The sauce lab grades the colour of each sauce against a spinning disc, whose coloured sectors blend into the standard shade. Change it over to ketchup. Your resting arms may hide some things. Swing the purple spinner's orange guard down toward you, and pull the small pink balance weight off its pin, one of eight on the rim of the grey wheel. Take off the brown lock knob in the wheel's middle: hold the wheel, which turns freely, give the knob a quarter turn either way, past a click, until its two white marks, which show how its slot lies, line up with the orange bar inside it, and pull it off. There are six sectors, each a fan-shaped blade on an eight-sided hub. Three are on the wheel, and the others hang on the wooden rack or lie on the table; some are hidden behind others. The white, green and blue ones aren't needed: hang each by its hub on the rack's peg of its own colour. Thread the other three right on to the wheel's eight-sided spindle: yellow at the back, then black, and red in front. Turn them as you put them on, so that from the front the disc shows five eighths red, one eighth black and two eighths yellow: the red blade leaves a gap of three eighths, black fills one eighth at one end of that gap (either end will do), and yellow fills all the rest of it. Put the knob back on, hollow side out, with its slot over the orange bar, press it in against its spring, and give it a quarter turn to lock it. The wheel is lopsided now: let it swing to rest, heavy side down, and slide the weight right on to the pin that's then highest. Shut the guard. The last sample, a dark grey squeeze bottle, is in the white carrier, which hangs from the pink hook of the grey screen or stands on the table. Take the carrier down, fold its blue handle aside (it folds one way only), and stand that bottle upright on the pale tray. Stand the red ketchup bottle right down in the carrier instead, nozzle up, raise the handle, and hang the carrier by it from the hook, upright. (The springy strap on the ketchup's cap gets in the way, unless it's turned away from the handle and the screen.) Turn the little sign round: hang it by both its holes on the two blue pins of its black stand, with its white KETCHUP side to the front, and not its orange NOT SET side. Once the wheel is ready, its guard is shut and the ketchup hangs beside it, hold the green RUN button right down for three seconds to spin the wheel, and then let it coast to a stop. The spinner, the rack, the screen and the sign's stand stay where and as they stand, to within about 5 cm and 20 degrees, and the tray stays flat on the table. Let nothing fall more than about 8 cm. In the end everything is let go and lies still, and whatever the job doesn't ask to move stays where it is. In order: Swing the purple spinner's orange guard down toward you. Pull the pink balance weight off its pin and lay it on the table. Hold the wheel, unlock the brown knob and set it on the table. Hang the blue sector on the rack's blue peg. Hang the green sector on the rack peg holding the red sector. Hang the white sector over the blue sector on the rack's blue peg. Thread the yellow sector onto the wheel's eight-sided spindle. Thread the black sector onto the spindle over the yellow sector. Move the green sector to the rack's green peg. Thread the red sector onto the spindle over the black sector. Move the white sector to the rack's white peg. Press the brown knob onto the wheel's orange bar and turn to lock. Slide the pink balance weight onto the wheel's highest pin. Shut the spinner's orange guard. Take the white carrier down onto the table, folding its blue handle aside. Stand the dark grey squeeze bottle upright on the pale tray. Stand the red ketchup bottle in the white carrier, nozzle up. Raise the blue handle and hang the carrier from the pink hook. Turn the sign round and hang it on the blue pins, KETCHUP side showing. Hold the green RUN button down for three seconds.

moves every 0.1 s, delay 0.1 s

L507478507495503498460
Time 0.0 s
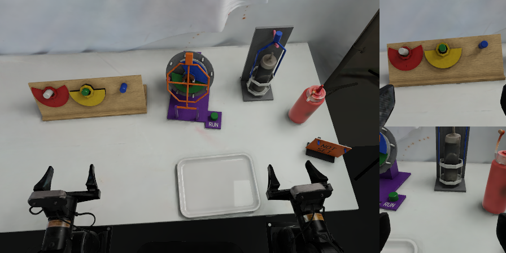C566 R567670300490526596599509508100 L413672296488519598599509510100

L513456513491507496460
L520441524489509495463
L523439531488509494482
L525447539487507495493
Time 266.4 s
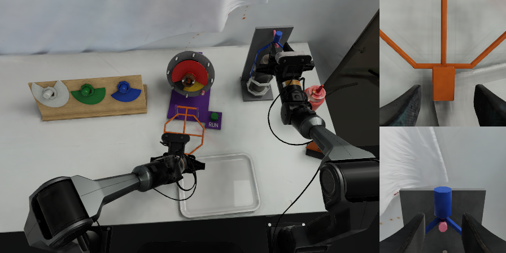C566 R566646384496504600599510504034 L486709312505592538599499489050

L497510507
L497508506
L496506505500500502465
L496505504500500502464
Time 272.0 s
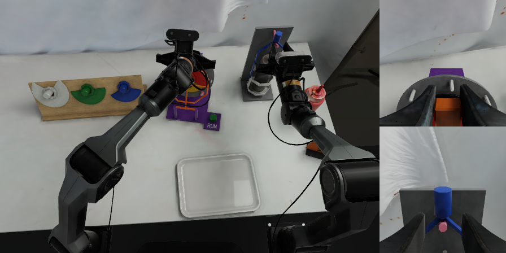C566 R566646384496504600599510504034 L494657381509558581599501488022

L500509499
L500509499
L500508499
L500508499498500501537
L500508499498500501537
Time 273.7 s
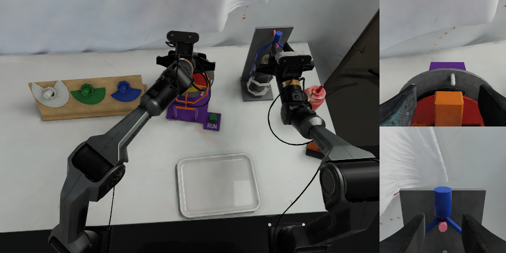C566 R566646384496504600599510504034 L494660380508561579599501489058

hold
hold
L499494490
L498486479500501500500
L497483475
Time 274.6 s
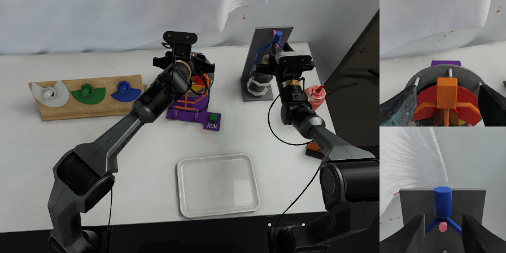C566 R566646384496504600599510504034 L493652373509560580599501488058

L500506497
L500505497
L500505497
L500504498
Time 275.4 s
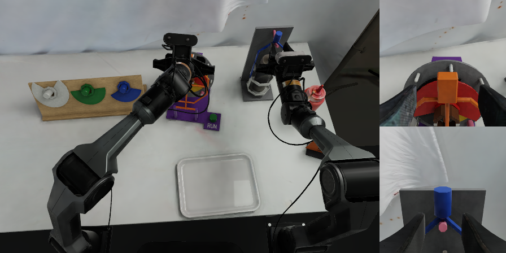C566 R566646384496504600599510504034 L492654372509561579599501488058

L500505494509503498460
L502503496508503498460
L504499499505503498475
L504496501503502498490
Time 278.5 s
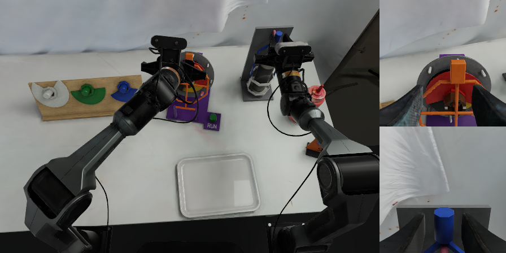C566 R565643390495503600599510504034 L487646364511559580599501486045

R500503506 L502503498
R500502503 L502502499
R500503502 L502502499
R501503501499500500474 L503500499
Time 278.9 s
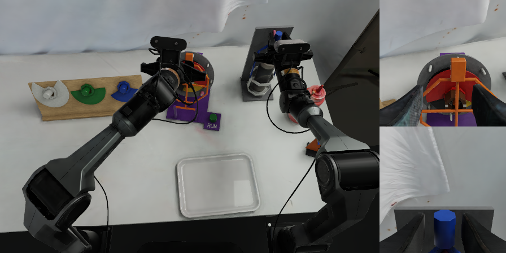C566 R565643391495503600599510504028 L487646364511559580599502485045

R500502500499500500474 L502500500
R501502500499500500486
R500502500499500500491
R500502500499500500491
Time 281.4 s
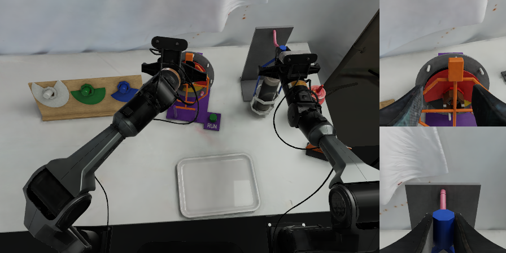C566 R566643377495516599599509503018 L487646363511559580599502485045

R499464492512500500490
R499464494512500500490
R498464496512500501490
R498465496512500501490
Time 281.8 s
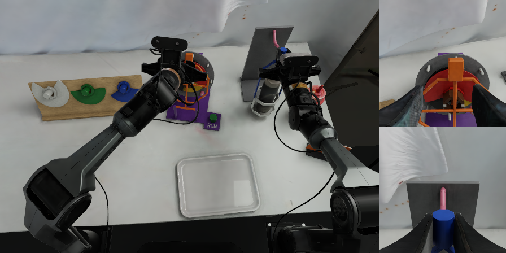C566 R566643376495516599599509503018 L487646363511559580599502485045

R498466496512500501490
R499465496512500500490
R499469497511500500490
R499478498508500500490
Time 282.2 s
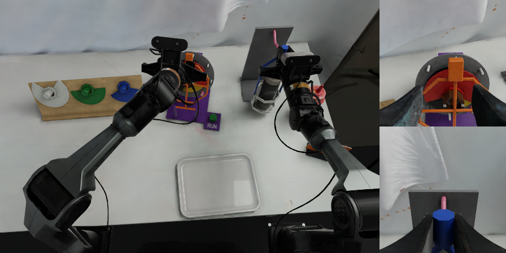C566 R566637375495509599599509504018 L487646363511559580599502485045

R499488500504500500490
R499495501
hold
hold
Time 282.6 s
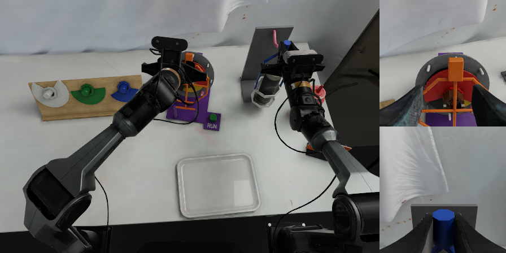C566 R566634375495505600599510504018 L487646363511559580599502485045

hold
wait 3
R500502500
R502508486 L489500492499503500500
R503514473 L478499483498506500500
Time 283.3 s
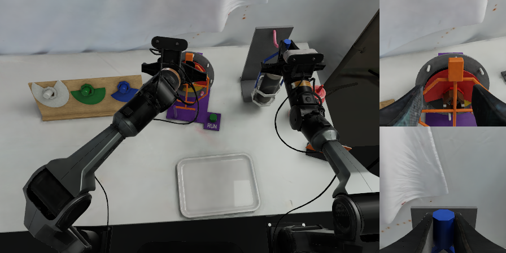C566 R566634374495505600599509504018 L487647363511560579599502484045

R504519462 L469498477498508500500
R503515471 L476495483499506499500
R502514470 L478495482501506499500
R502514467 L477498478501507499500
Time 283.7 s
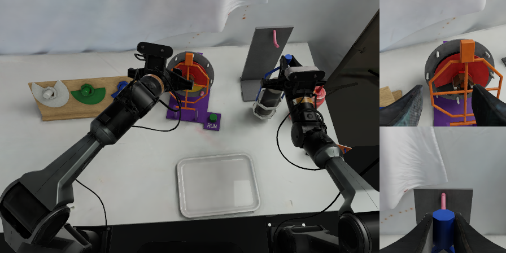C566 R566639364495507600599509504018 L479646357517562577597501477045

R502517460 L472499473501508499500
R502514471 L480497480501506499500
R501518478501499500490 L480498478502505498500
R500520483 L477500475503505498500
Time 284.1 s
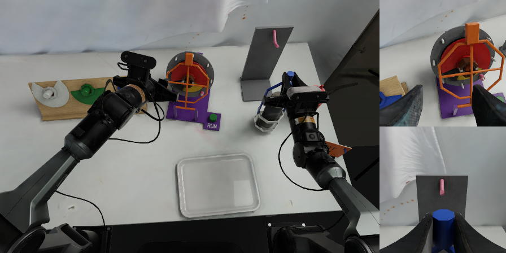C566 R567643353495506600600509504018 L471646350522562575596501471045

R500522483 L472502472503506498500
R501518488 L472503470505505498500
R501513493 L472504469506505497500
R500510497 L473505470506504497500
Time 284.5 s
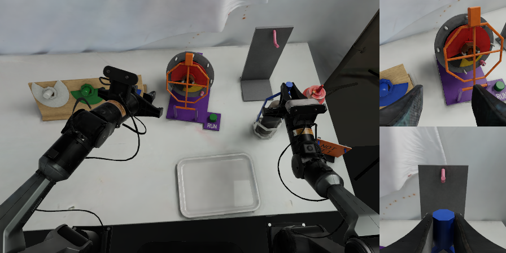C566 R567647349495504600599509505018 L462648340528560575594501465045

R500509507494499500490 L473506471507502498500
R499511515489499500490 L476507474507501498500
R499513519486499500490 L478507477507500498500
R500514518486500500490 L482506482506500498500
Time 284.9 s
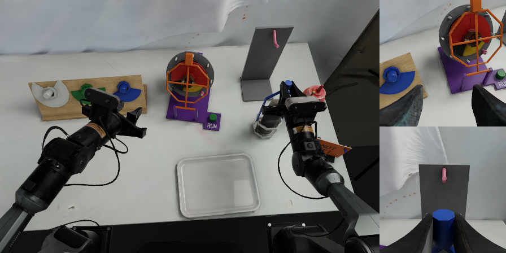C566 R567647352494509599599509505018 L454651331530555578593501463045

R501514512489500500490 L488503488504500499500
R502515512489500500490 L493501494503500499500
R503515513489501501490 L497499498
R502515513489501500490 L498499500
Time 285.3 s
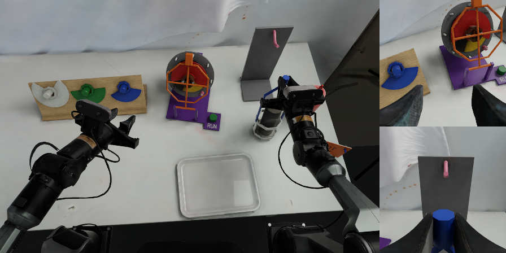C566 R566648357494519598599509505018 L451652328531552579592502462045

R502515511490500500490 L498499500
R502515510491500500490 L498499500
R502515510491501500490 L498499500
R502515510490501500490
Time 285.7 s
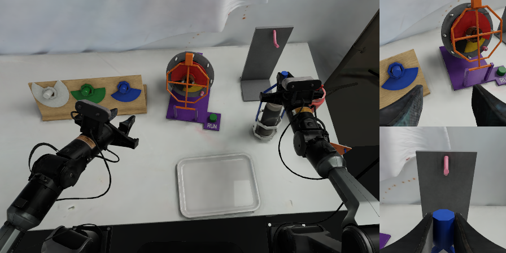C566 R566649361493525597599509504018 L451652328531552580593502462045

R502516508491501500490
R502515504493500500490
R502514502495500500490
R502514501495500500490
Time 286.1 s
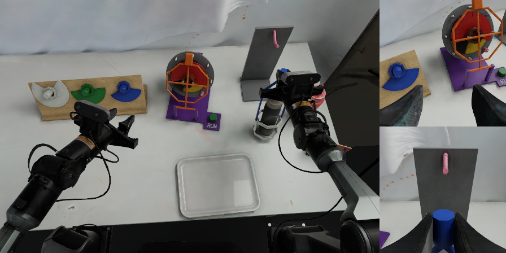C566 R566649362494528596600509504018 L451652328531551580593502463045

R502514501495501500490
R503514501495501500490
R502514500496500500490
R502513499496500500490
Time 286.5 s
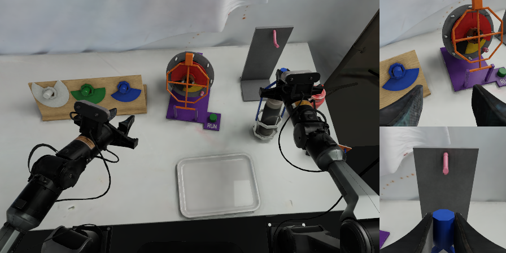C566 R566649363494529596600509503018 L451652328531551580593502463046

R501512499496500500490
R500512499497500500490
R500511499497500500490
R500510499497500500490
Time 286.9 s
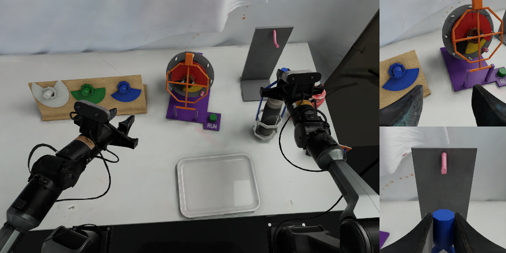C566 R567649363494529596599510503018 L451652328531551580593502463046

R500510499497500500490
R500509498
R500509498
R500508498
R500508498
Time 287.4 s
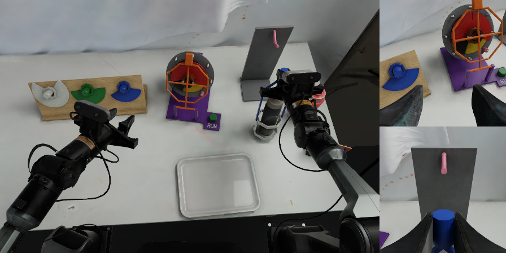C566 R567650363494529596599510503018 L451652328531551580593502463046

R500507498
R500506498
R500504499
hold
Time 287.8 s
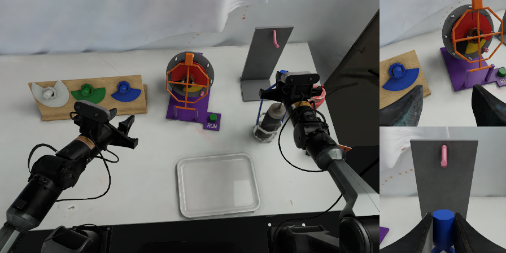C566 R567653363494532595599510503018 L451652328531551580593502463046

R500495501
R500495501
R500495501
R500496501
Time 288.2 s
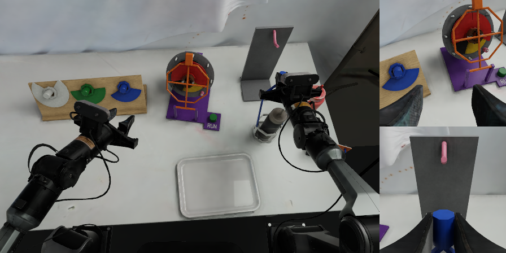C566 R567653363494532595599510503018 L451652328531551580593502463046

R500496501
R500496501
R500496501
R500496501
R500502508496499500490
R500508515491498499490
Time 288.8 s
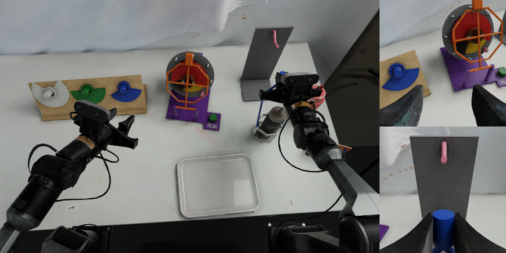C566 R566653363494533594599510503018 L451652328531551580593502463046

R500511519488499499490
R500513519487500499490
R501511514489500499490
R500509510492500499490
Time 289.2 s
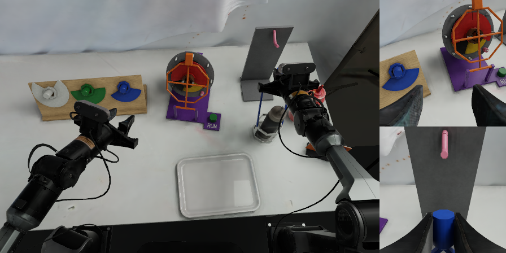C566 R566657370494545589600510502018 L451652328531551580593502463046

R500506506494499500490
R499505505495499500490
R499505504496499500490
R499505503496498499490
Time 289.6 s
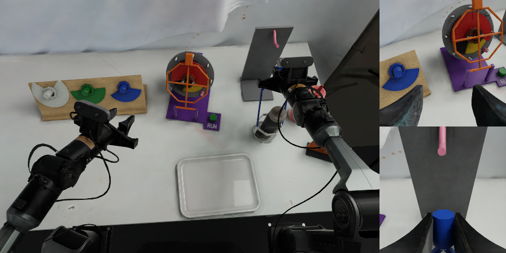C566 R567658372494550587600510501018 L451652328531551580593502463046

R499506505495498499490
R499508507493498499490
R499512510490499499490
R500514512488500499490
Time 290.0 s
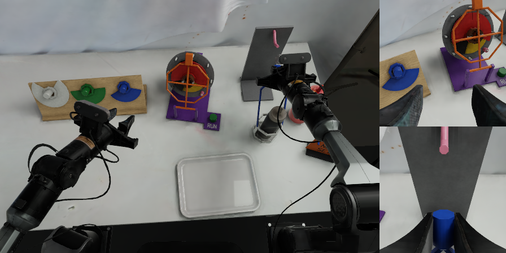C566 R566660375493555583600509502018 L451652328531551580593502463046

R501514512489500499490
R501510507492500499490
R500509505493500499490
R500509504494500500490
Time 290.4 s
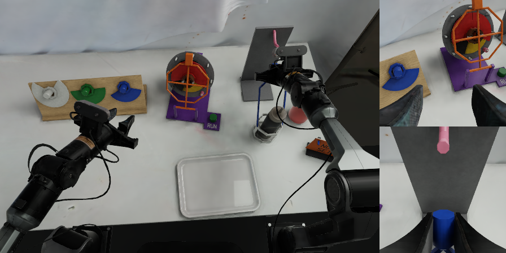C566 R566664379494563578600509501018 L451652328531551580593502463046

R500509504494500499490
R500510504493499499490
R500510505493500499490
R500510504493499499490
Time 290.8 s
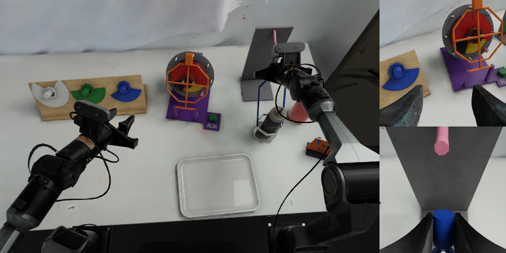C566 R566666381494568573600509500018 L451652328531551580593502463046

R500507502495500500490
R500505500
R500504499
R500503498
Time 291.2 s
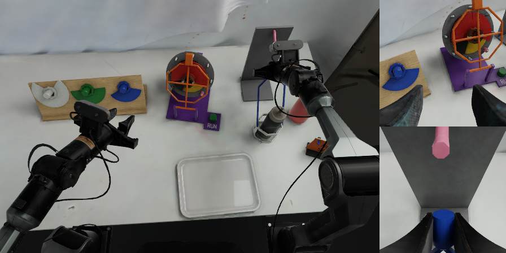C566 R566667382494570571600509500018 L451652328531551580593502463046

R500503498
R500503498
R500503498
R500503498
R500502498
R500502498
R500502498
R500502498
R500502499
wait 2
R500501500500500500522
R500501500500500500522
R500499500501500500515
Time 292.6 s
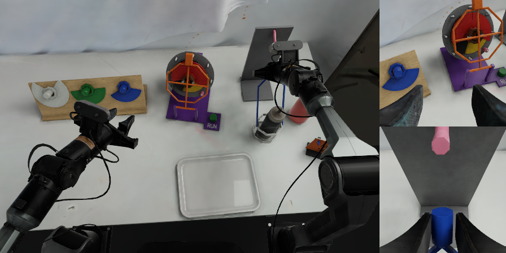C566 R566670380494573568600508499037 L451652328531551580593502463046

R500492504504500500500
R500489505505500500500
R500489505505500500500
R500490504504500500500
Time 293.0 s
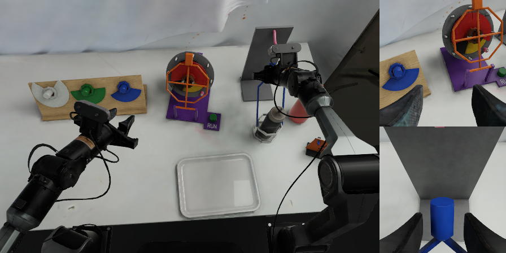C566 R566671381494573569600508499038 L451652328531551580593502463046

R500487496
R501483489
R500481475501499500540
R500484464499499500540
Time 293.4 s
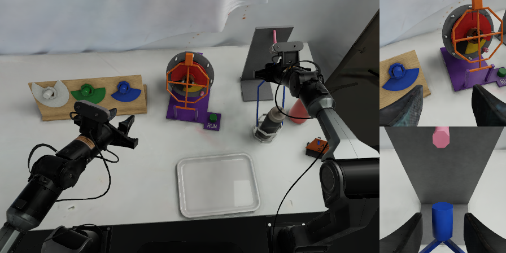C566 R566665379494570572600508500052 L451652328531551580593502463046

R499489460498499500527
R499496458497500500507
R499501456
R499504457497501500500
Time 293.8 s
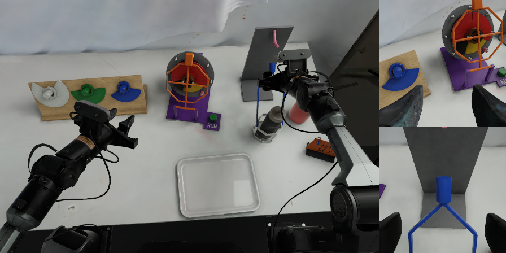C566 R567662366494570571600508500078 L451652328531551580593502463046

R499506456
R500507456
R499508457498500500500
R499510459
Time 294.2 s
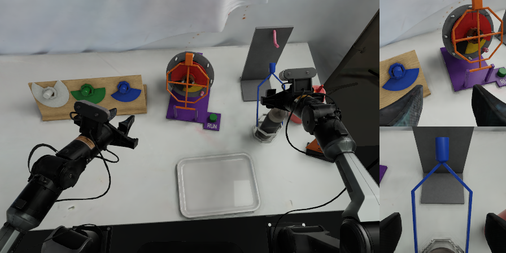C566 R568664351496572570600507499078 L451652328531551580593502463046

R499510462498500500500
R499510466
R498508473
R498510480
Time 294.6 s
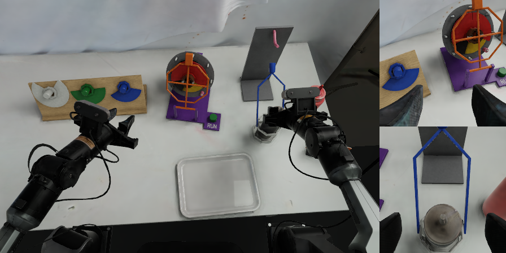C566 R568666340496572569600507499078 L451652328531551580593502463046

R498512485
R499512489
R498510492
R498507494
